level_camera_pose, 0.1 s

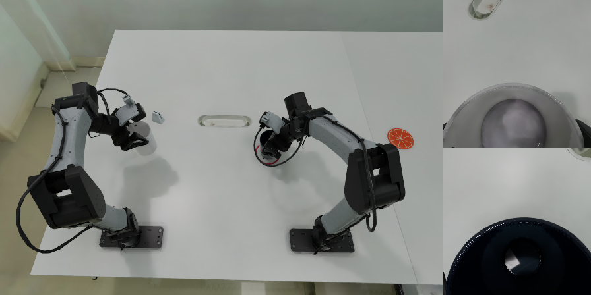R 174 803 483, -40 89 22, 53 3 85, 98. L -265 700 459, 57 77 28, 47 -2 -88, 80. Camera 899, 0 87 50, 100 0 0
R543701371460589522553503585098 L434675365557577528547498412080

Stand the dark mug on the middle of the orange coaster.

R543702373461589523554502584098 L434675365557577528547498412073
